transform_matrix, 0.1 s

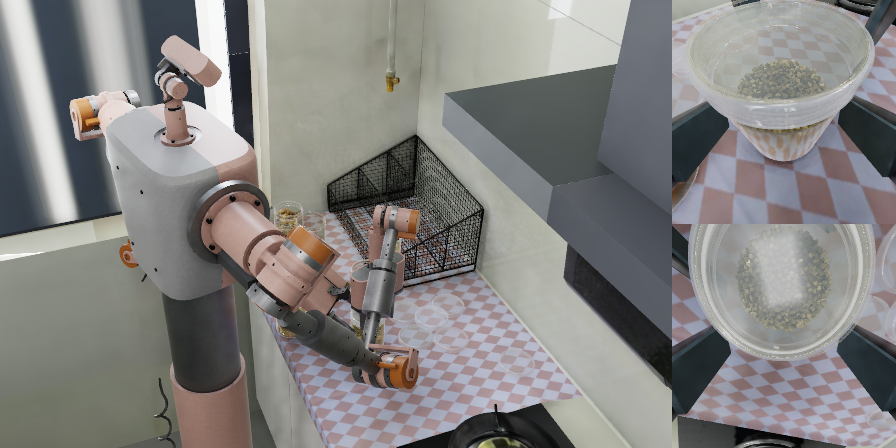R 364 -183 112, 0 -2 -100, 100 8 0, 73. L 346 -128 77, 43 -69 -58, -85 -53 0, 77. Camera -549 -1267 1354, 49 67 -56, 81 -59 0
right matrix: -0.078 0.997 0.004 0.364 0.997 0.078 -0.016 -0.183 -0.017 0.003 -1.000 0.112; gripper: 0.073
left matrix: 0.301 -0.849 0.435 0.346 -0.491 -0.529 -0.693 -0.128 0.818 -0.005 -0.576 0.077; gripper: 0.077

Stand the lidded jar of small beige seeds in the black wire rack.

right matrix: -0.076 0.997 0.004 0.363 0.997 0.076 -0.016 -0.183 -0.017 0.003 -1.000 0.112; gripper: 0.070
left matrix: 0.300 -0.850 0.434 0.346 -0.491 -0.527 -0.694 -0.128 0.818 -0.005 -0.575 0.077; gripper: 0.070
